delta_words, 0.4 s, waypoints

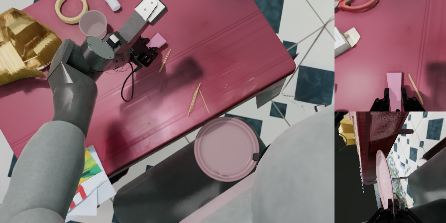R 213 1061 95, -94 32 14, 31 95 -8, 2. L -41 988 348, 42 82 39, 68 -1 -73, 22. Camera 1017, 0 98 19, 100 0 0

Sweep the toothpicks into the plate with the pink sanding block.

R tipaway 0 close 2 L left 3 down 1 away 4 cw 1 close 11
